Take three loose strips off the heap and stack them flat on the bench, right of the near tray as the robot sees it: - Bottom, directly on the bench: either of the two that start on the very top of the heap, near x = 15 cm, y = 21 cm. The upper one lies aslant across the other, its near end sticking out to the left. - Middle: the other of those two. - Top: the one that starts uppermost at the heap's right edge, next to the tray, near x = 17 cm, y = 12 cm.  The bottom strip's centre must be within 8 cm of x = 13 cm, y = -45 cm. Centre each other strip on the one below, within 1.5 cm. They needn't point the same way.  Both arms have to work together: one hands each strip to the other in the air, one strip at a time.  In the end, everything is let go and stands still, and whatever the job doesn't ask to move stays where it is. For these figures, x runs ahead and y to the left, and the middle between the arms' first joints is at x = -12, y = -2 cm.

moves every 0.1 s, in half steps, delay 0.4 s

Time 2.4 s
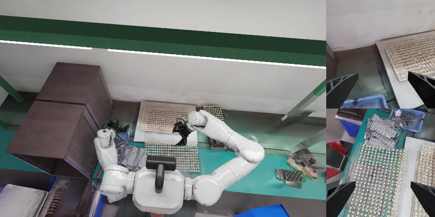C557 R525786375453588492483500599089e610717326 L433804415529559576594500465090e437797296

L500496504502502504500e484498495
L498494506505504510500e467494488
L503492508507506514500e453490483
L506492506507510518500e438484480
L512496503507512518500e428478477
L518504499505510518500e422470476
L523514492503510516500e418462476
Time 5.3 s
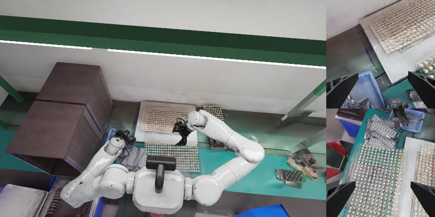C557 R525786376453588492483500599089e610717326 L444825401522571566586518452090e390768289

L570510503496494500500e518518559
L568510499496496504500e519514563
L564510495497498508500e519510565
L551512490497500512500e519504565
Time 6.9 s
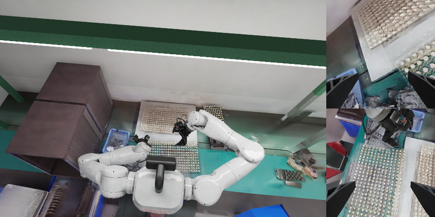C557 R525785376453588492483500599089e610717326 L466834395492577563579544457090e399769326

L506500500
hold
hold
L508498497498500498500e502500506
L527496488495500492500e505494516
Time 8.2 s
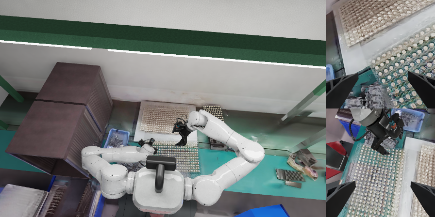C557 R525785376453588492483500599089e610717326 L481834382504584554586525455090e402763337

L419494436483476519500e513422541
L408490447488474523500e512428531
L411484458490478525500e510436523
L428484471493482521500e507450516
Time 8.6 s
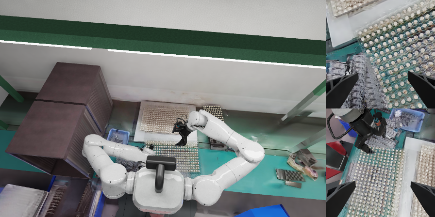C557 R525785376453588492483500599089e610717326 L479835364499593537591516463090e405750348

L457488487499488512500e505470508
L484494495e502488502
hold
hold
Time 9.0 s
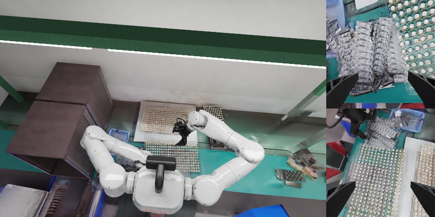C557 R525785376453588492483500599089e610717326 L461834352478594524594528478090e407737354

hold
hold
L489512509502498504474
L479524520505496508474
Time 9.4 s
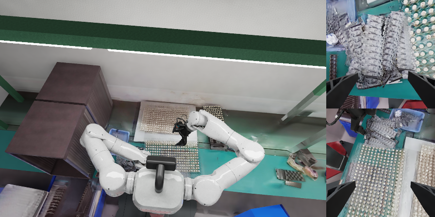C557 R525785376453588492483500599089e610717326 L457832351473594523593531481090e408734355

L474532522505496508486e525488518
L475530520505496508500e534480522
L478522524505498508500
L485518517502498506500
L487516511e527488516
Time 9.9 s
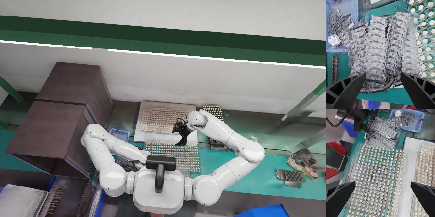C557 R525785376453588492483500599089e610717326 L454836353470592525593534484065e409734356

L490514505e531482518
L493508511504502502500
L494510506
L496512500
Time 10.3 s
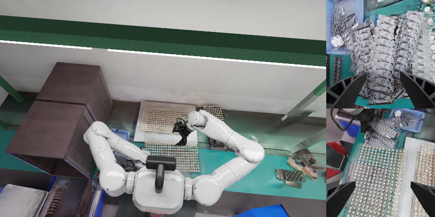C557 R525785376453588492483500599089e610717326 L450840356466590526591538486064e413732359

L496512498e525490512
L494512500500498502500e531486514
L495506508
L500504504
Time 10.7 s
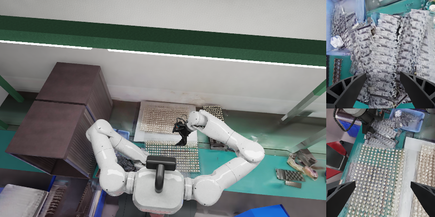C557 R525785376453588492483500599089e610717326 L449842357465590527591539487064e417730361

hold
hold
hold
L498504500
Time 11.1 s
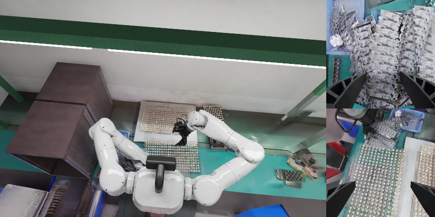C557 R525785376453588492483500599089e610717326 L448844357464589527591540487064e421729363

L498506500498500498500
L496506500
L494504500e510490505
L494504500e514488505
L498502504
L498502502
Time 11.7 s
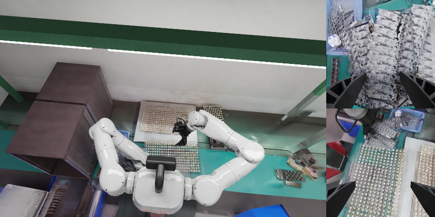C557 R525785376453588492483500599089e610717326 L448845357465590527591540487064e421729363

L498502502
L498504502
L498504500
Le512494505
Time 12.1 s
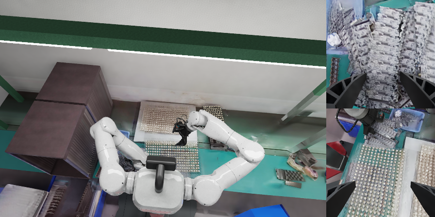C557 R525785376453588492483500599089e610717326 L447846357465590526591539487064e422728363

Le512494505
L500498504
hold
hold
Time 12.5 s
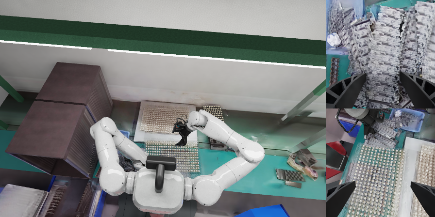C557 R525785376453588492483500599089e610717326 L447847357465590526591539487064e423728363

hold
L500500502500498498489
L500500504500498498489
L498500504500498498475
L500500502500500498479
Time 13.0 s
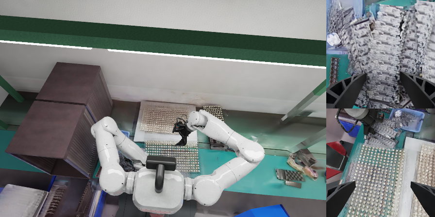C557 R525785376453588492483500599089e610717326 L447847357465590526591539487064e424727364

L498500502500500500488
L498500500500498500488
L498500498500498500488
hold
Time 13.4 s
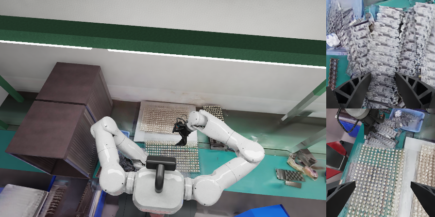C557 R525785376453588492483500599089e610717326 L447847358466590526591538487046e424727364

L504486500
L510472499
L522462504500506496490
L529460508498512494490
L541458513497522492490
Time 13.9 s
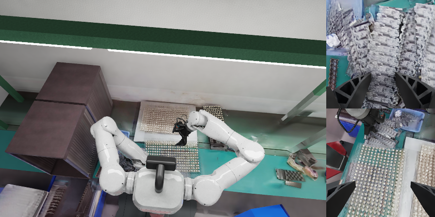C557 R525785376453588492483500599089e610717326 L447846358466590526591539487046e423726364

L551456518499530490490
L556452520499532488490
L558450520499534488490
L558448522499534488490
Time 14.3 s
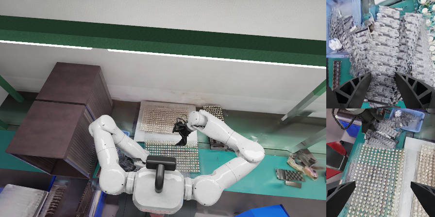C557 R525785376453588492483500599089e610717326 L452839358469591526591536480046e423721363

L558448520497534488490
L558448522499532488490
L558448522499532488490
L558450520499534488490
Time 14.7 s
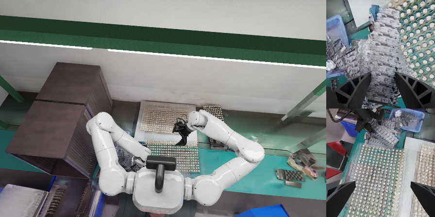C557 R525785376453588492483500599089e610717326 L462831361482594530587530461046e422713362

L558448522499534488490
L558448520499532488490
L558448524499532488490
L556448522499532488490
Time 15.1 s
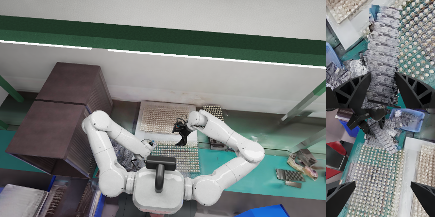C557 R525785376453588492483500599089e610717326 L475820364499596529574520436046e420702358

L556448524499532488490
L558448522499532488490
L558448522499532486490
L554452520499532488490
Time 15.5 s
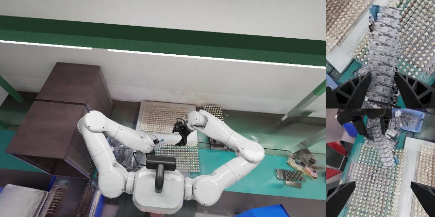C557 R525785376453588492483500599089e610717326 L487811367514596524557513419046e418695354

L550454520499528490490
L537454515499520492490
L525454510500512494490
L513456507500506498490
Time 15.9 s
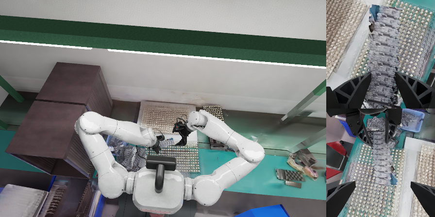C557 R525785376453588492483500599089e610717326 L499801370527595517535507407046e416692351

L505456508
L502474504
L502490504
hold
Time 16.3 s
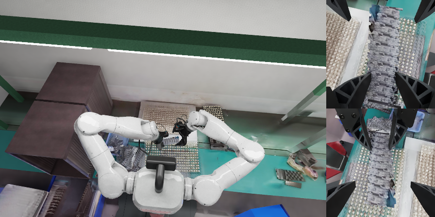C557 R525785376453588492483500599089e610717326 L505793371533594512523504403046e416691350

hold
R500504500
R500506500
R500506500
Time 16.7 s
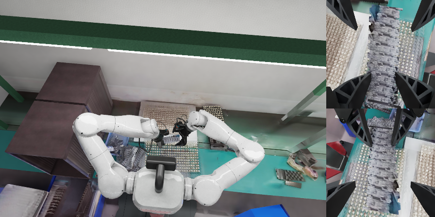C557 R525786376453588492483500599089e610717326 L505788372533593512522504403046e415688348

R500504500500498500460
R498504500500498500460
R500504502500500500460
R500502502500502500477
R502502502500502500488
R502502502500500500488
